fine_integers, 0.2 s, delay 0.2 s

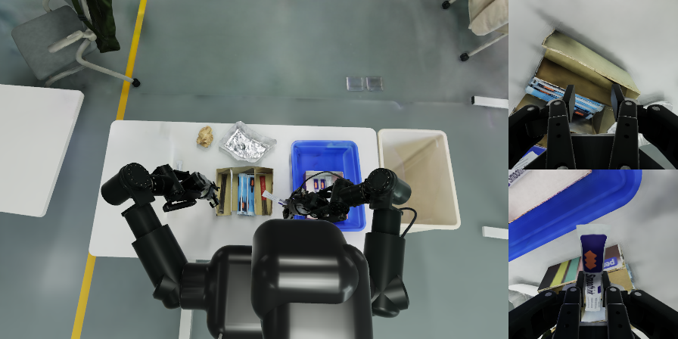R 278 -59 146, 18 27 -94, -90 43 -5, 20. L 308 227 165, 16 -9 -98, 81 58 8, 42. Camera 34 57 1351, 30 1 -95, 4 -100 0
27801,-5878,14608,-15232,23831,1902,2046,30785,22742,16495,13557,26299,-82,4192

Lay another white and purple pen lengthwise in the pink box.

29807,-11751,13048,-8869,26946,-66,0,33577,31799,13362,4928,29263,67,4156
